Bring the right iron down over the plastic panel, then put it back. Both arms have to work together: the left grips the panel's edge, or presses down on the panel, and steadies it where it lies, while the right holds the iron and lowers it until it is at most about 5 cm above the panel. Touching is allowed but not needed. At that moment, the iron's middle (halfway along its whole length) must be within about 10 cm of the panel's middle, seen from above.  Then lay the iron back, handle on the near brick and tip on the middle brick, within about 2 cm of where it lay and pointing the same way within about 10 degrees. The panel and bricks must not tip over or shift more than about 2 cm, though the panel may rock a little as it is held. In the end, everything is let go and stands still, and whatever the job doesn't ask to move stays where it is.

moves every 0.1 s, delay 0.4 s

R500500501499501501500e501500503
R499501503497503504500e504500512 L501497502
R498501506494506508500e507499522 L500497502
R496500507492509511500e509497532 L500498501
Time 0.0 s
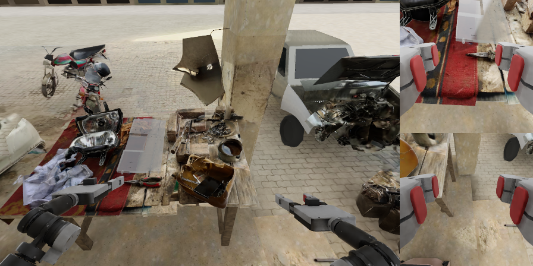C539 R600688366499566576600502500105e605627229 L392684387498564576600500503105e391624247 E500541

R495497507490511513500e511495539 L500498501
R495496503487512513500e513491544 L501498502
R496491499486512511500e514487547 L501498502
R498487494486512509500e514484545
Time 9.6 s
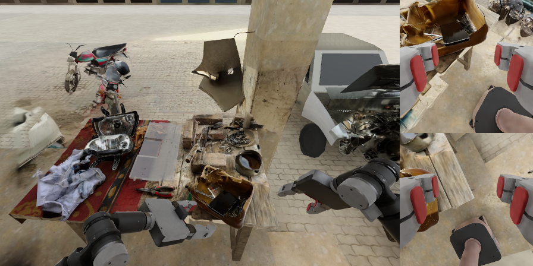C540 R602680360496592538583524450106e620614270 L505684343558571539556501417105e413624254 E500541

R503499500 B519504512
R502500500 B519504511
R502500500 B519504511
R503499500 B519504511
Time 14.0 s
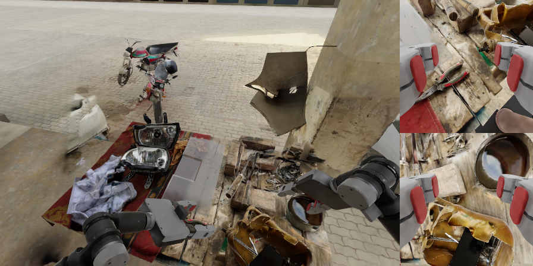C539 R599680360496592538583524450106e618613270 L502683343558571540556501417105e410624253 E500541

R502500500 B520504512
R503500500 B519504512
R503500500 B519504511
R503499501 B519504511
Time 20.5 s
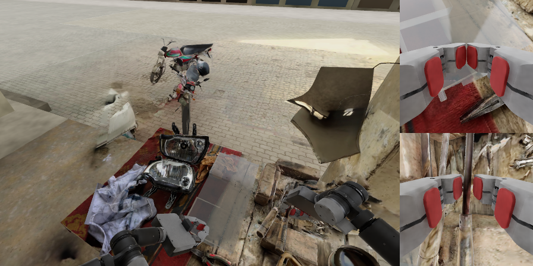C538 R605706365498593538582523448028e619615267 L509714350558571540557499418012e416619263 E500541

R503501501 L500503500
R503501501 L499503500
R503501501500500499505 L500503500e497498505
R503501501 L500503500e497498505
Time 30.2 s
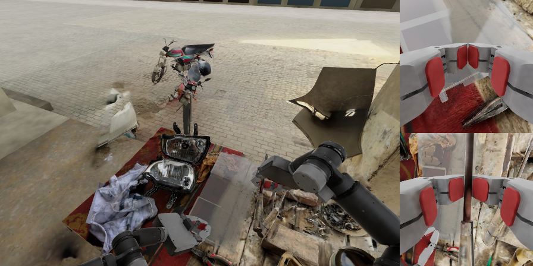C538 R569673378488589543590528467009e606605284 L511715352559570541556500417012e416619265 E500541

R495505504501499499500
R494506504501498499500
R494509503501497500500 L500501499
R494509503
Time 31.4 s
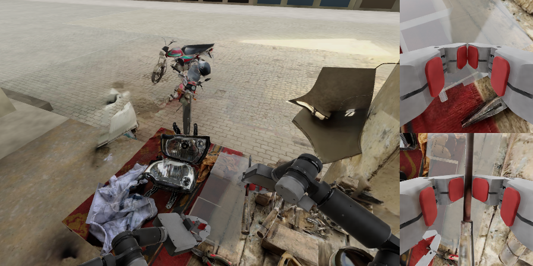C538 R556683382483588545593530477009e601606284 L511714352559570540557500418012e416619265 E500541

R496512503501497500500
R496512502501497500500
R497512503
R497512503501498499500 L499500500
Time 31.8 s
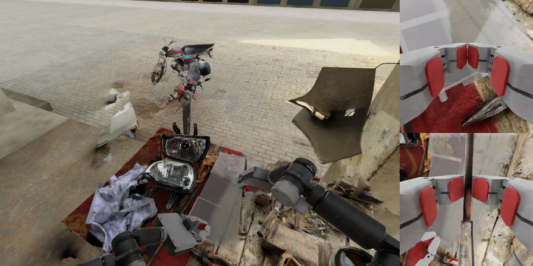C538 R553687383481587546593530481009e600607283 L510714352559570540557500418012e415619266 E500541

R497509503
R499509502501498499500
R500509502
R501509502501499499500
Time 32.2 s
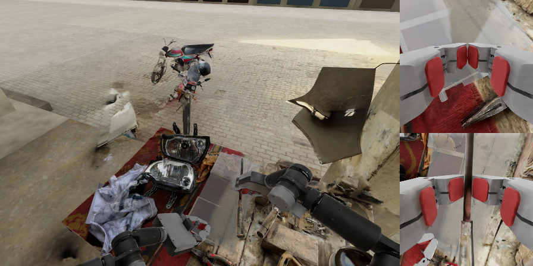C538 R550693384479586546594531484009e600607283 L510714352559570540557500418012e415619266 E500541

R501508502501498499500
R501507501
R501506502
R501506502501499500500
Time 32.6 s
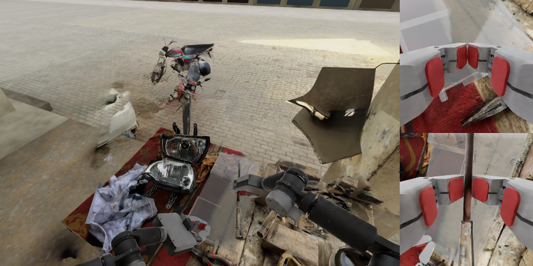C538 R548696385478586547594531487009e599607283 L510714351559570540557500418012e415619266 E500541

R501505502
R502505501
R502504501
R502503502500499499500
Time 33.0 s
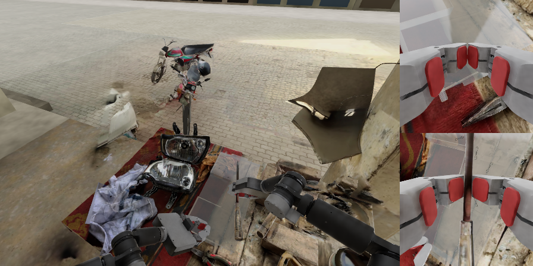C538 R547699385477585547594532489009e598607283 L510714351559570540557500418012e415619266 E500541

R502503502
R502502502
R502503501
R502502502501499499500
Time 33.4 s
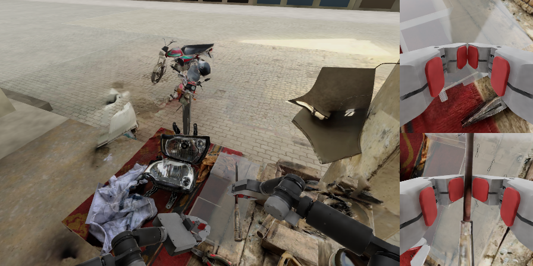C538 R547701385476585547594532490009e598607283 L510714351559570540557500418012e415619266 E500541

R503502502
R503502501
R502502501
R502502501
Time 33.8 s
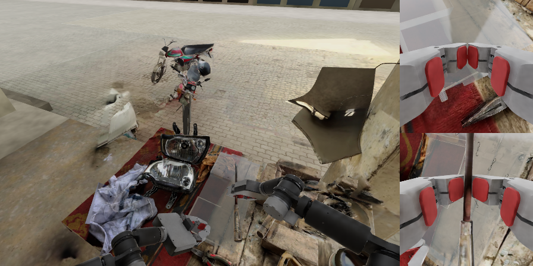C538 R546703385476585547594532491009e598607283 L510714351559570540557500418012e415619266 E500541

R502502501
R502502502500499500500
R503502502
R503501502
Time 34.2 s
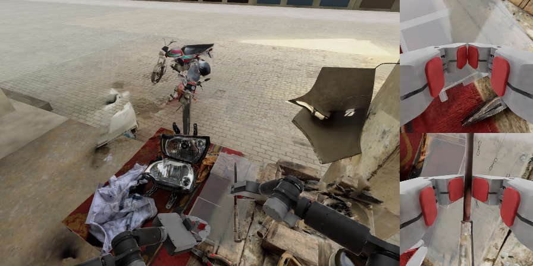C538 R546704385476585547595532492009e597607283 L510714351559570540557500418012e415619266 E500541

R503502502
R503502501
R503500501
R503500501
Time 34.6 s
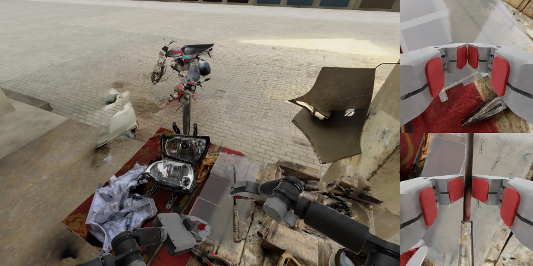C538 R545704386475585547594532493009e597607283 L510714351559570540557500418012e415619266 E500541

R503500501
R503500502
R503500502
R503499501
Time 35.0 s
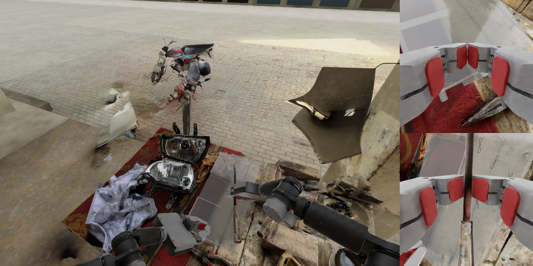C538 R545705385475585547594532493009e597607283 L510714351559570540557500418012e415619266 E500541

R504499501
R504500501
R503500501
R503500501
R503500502
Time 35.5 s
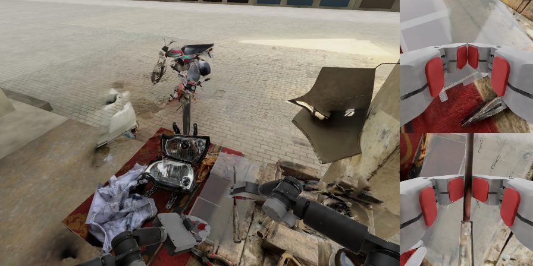C538 R545705385475585547594532493009e597606283 L510714351559570540557500418012e415619266 E500541

R504500502
R504499501
R503500501
R503500502
R504500502
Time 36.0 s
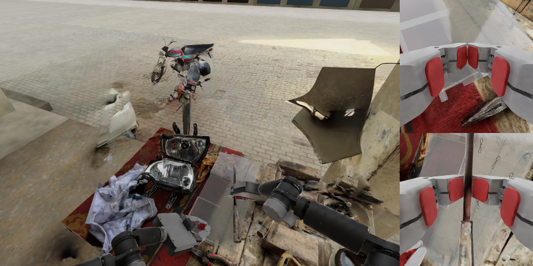C538 R545705386475585547594532493009e597606283 L510714351559570540557500418012e415619266 E500541

R504500501
R504499501
R503500501
R503500501
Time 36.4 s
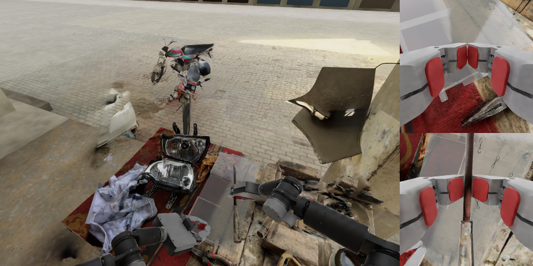C538 R545705386475585547594532493009e597606283 L510714351559570540557500418012e415619266 E500541

R503500501
R503500501
R504500501
R504500501
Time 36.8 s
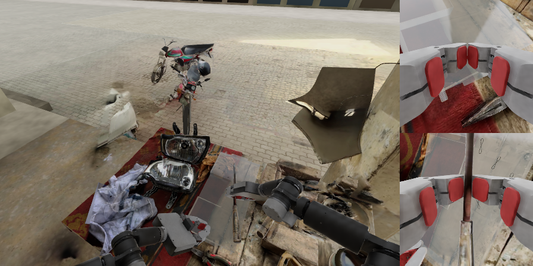C538 R545705386475585547594532493009e597606283 L510714351559570540557500418012e415619266 E500541

R503499502
R503500502
R504500501
R503500501
R503500501
R503500501
R504500502
R504499502
R504499501
R503500501
R503500501
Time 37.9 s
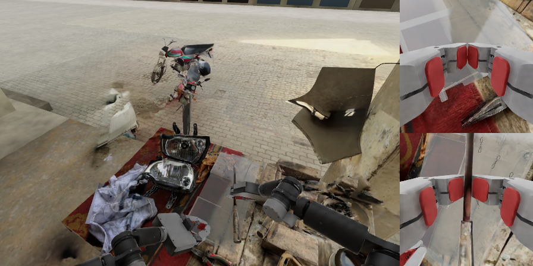C538 R545705385475585547594532493009e597607283 L510714351559570540557500418012e415619266 E500541

R503500501
R508487500500504500500
R511474499499508502500
R521463497499510503500
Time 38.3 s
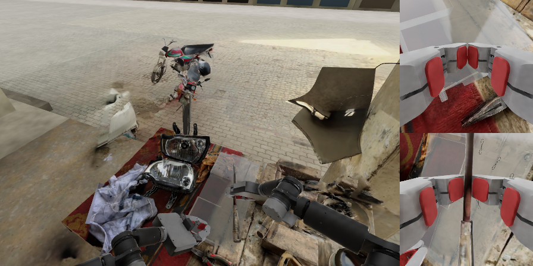C538 R545705386475585547594532493009e597607283 L510714351559570540557500418012e415619266 E500541

R530459493498510503500
R539464490498510503500
R544469489499510503500
R547472488498510503500
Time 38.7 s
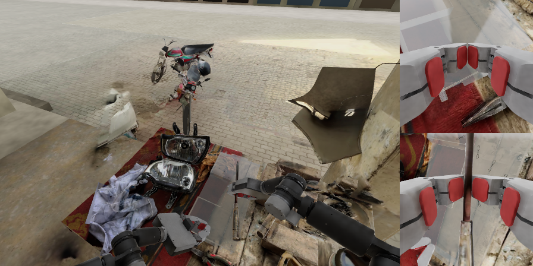C538 R547697385476585547593534485009e600608281 L510714351559570540557500418012e415619266 E500541

R546472488498510503500
R545470488499511503500
R545471487498511503500
R532486492499507502500
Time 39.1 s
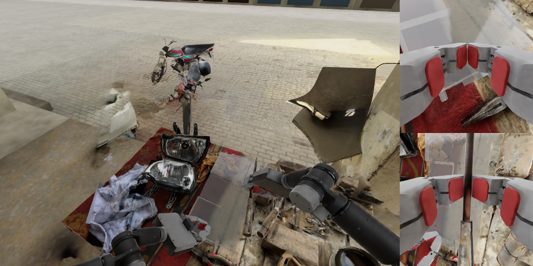C538 R563683380479585548588538471009e608611277 L510714351559570540556500417013e415619266 E500541

R519500497500504501500
R515507496
R515506497499502500500
R515505496499503500500
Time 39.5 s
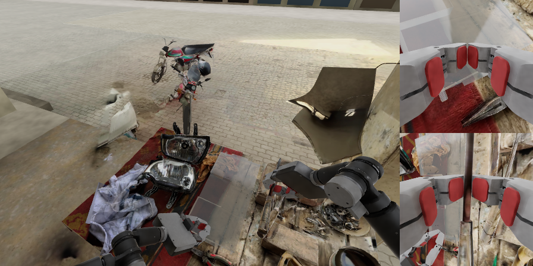C538 R581672374482586548580542457009e616612273 L511714351559570540556500417013e415619266 E500541

R514506496500503500500
R514506497500503500500
R514506496499503500500
R513508497
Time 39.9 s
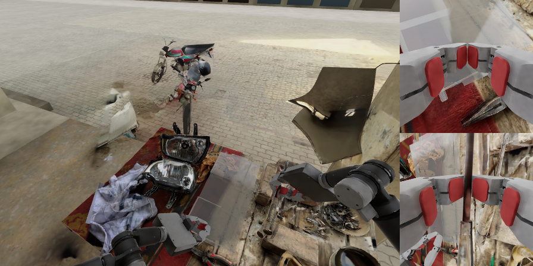C538 R587674373482586548578542453009e618613271 L510714351559570540556500417013e415619266 E500541

R512509497
R512510497
R512510497
R512510497
